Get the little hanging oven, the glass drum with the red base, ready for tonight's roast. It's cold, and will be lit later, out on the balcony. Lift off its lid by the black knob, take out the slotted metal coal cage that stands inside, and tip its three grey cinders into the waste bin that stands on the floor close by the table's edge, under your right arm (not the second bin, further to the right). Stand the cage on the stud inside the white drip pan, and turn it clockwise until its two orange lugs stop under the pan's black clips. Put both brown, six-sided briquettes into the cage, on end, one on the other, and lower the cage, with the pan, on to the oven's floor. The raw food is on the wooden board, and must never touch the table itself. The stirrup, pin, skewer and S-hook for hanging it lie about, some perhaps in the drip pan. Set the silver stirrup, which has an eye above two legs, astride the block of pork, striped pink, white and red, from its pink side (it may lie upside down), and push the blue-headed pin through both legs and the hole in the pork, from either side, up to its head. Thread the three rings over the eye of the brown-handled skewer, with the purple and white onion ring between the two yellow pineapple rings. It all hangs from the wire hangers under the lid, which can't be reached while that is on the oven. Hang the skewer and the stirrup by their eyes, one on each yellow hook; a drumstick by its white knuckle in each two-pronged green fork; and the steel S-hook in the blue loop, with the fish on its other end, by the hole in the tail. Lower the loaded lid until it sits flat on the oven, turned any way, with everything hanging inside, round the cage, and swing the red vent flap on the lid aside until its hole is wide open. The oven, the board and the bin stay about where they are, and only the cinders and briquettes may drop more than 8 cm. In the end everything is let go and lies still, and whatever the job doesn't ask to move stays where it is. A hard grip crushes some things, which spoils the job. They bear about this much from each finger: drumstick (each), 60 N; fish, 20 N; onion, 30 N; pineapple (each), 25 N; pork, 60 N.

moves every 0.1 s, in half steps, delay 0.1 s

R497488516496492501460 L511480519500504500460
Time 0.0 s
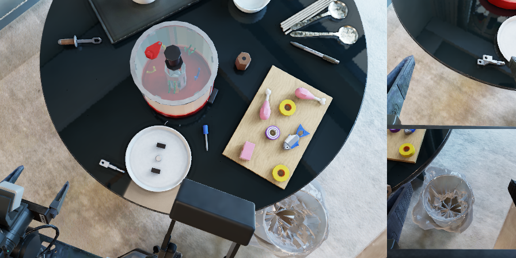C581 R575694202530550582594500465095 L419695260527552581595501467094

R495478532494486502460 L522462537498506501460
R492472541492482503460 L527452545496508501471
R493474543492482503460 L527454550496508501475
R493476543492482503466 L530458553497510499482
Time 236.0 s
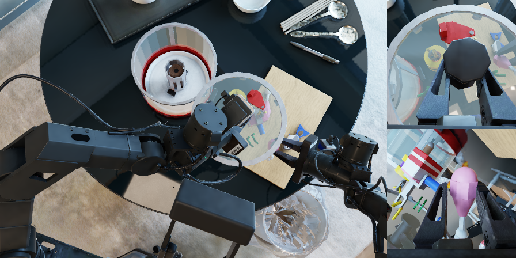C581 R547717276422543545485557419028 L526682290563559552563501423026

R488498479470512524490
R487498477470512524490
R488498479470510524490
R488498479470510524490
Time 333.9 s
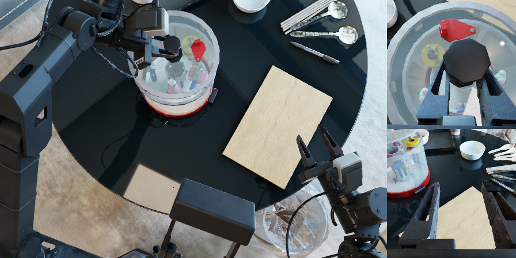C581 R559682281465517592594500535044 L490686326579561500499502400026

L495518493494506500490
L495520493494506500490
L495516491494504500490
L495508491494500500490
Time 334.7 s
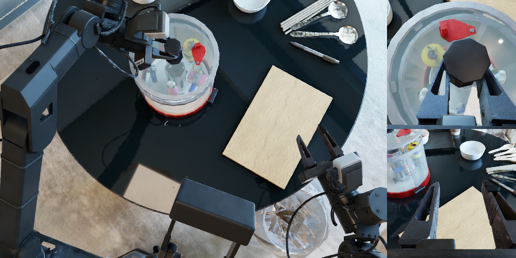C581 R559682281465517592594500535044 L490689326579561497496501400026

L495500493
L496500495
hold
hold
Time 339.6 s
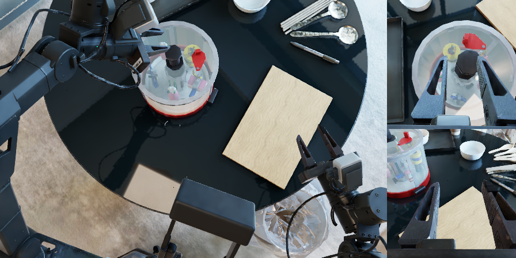C581 R559682281465517592594500535044 L487673327571560538546501411031

L523470498503464497500
L524478495501464497500
L524484495501466497500
L526492497501466497500
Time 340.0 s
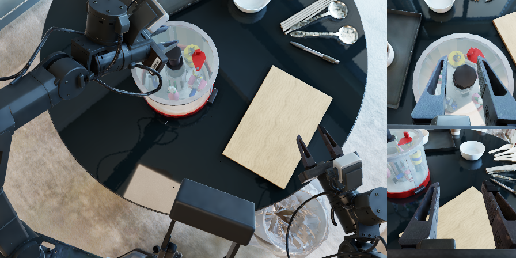C581 R559682281465517592594500535044 L490670328560560554566501425031

L526498497501464497500
L527506498501464497500
L527516498499466498500
L526524497500466500500
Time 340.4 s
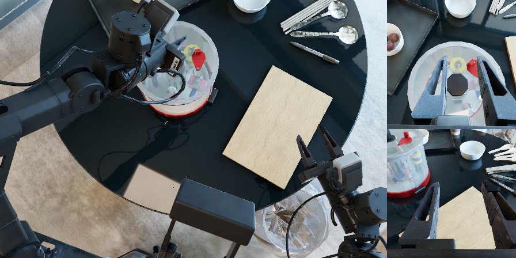C581 R559682281465517592594500535044 L493669328543558569584501446031

L527526498502464499500
L527530498501464497500
L527536498501464497500
L527546498499464498500
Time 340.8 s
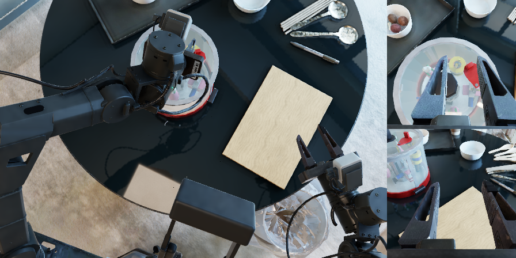C581 R559682281465517592594500535044 L497676328521557579597500475031

L528554500499464498500
L526564501500466500500
L525574499501466502500
L519550499501480502500
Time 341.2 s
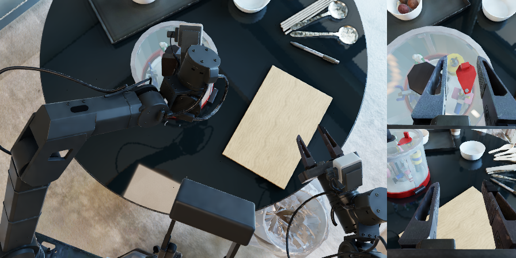C581 R559682281465517592594500535044 L500686329502557582600499498031

L514548503501484502500
L504552511502478499500
L502548518502484499500
L502552518499498503500
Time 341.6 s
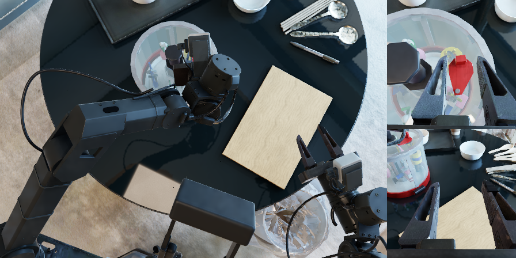C581 R559682281465517592594500535044 L503695330493556582600499509031

L514526510498512501500
L526506501499522498500
L531502493499530498500
L530502489500532500500
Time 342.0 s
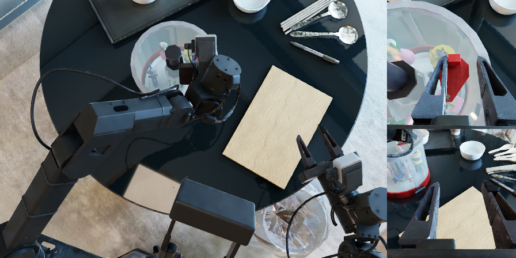C581 R559682281465517592594500535044 L507699330504557582600499496031

L523504487500536500500
L516504486500538500500
L510504481500536500500
L509504479500536500500
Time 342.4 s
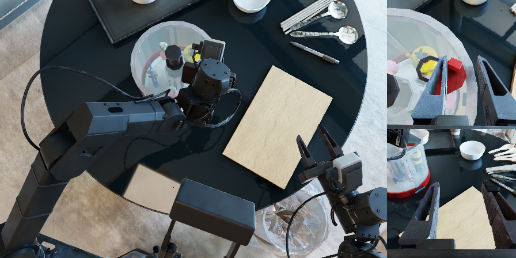C581 R559682281465517592594500535044 L512699327525557578595499470031

L507502474500538500500
L506502475500534500500
L500502483500522500500
L499502485501518502500
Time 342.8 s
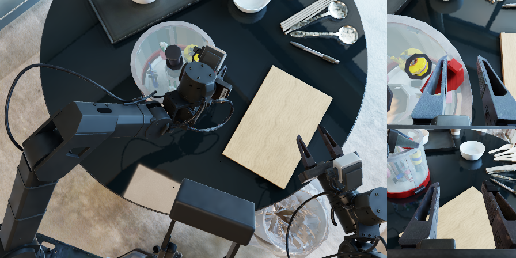C581 R559682281465517592594500535044 L514699322542557571586499450031

L497502486501520502500
L497502486500518500500
L497502486500516500500
L497502486500518500500
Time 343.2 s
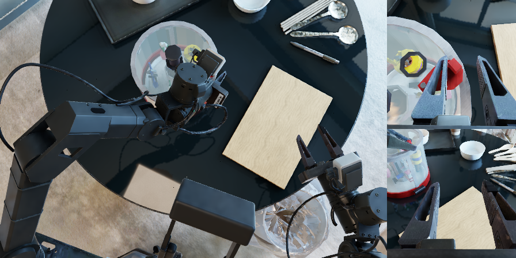C581 R559682281465517592594500535044 L514699320550556566580500440031

L498502488500516500500
L497502492500510500500
L500502496
L500502496
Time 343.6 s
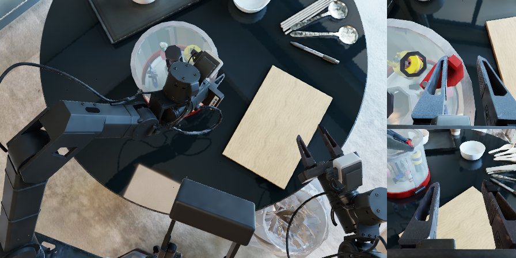C581 R559682281465517592594500535044 L514699319554556563576500435031

L501502497
L501502497
hold
hold
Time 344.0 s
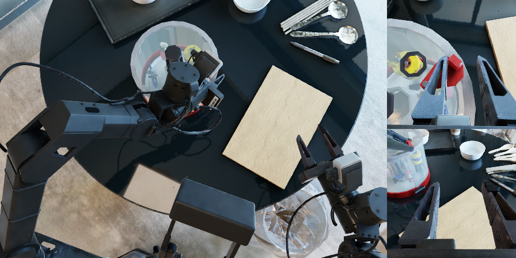C581 R559682281465517592594500535044 L514699319555556562575500434031

hold
L495486498
L489472500
L477444483
L467420469
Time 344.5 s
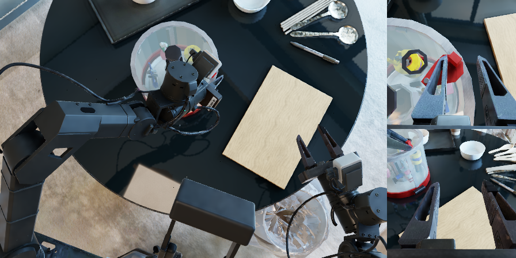C581 R559682281465517592594500535044 L511694316555557561574500433031

L477438479
L490470495
L495500504
L497506503
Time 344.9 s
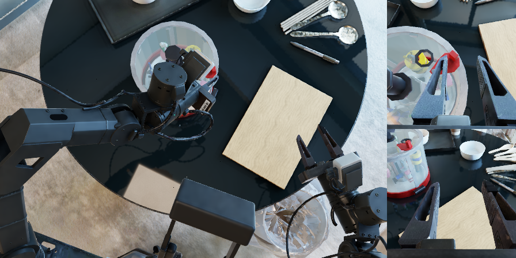C581 R559682281465517592594500535044 L509686313557555561574499432031

L496504506
L496502508
L500500504
hold
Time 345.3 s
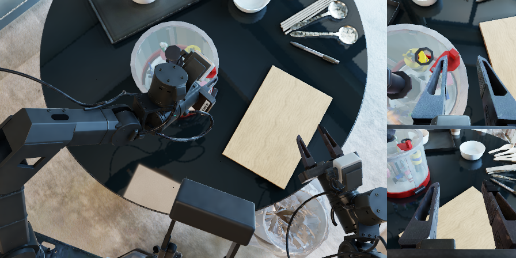C581 R559682281465517592594500535044 L509687313556556561574500433031

hold
hold
hold
hold
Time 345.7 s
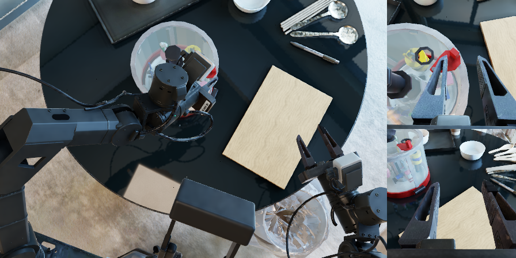C581 R559682281465517592594500535044 L509687313555556562574500433031

hold
hold
hold
hold
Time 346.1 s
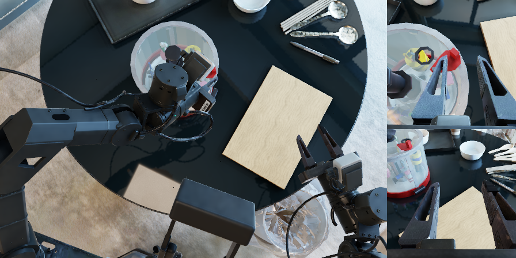C581 R559682281465517592594500535044 L509687313555556562574500433031

hold
hold
hold
hold
